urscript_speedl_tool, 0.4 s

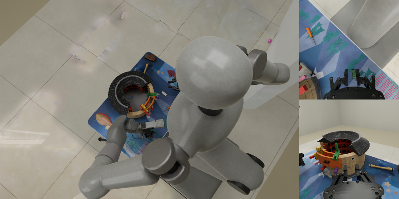R 115 1282 493, -100 8 -3, -3 0 100, 19. L 11 1371 250, 50 86 8, 16 0 -99, 18. Camera 1431, 0 95 30, 100 0 0

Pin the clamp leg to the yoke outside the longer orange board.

speedl(in_tool([0.000, 0.000, 0.000, 0.00, 0.00, 0.00]), a=5) # right
rq_move(186) # right
speedl(in_tool([0.001, 0.000, 0.008, 0.01, 0.00, 0.01]), a=5) # left
rq_move(255) # left
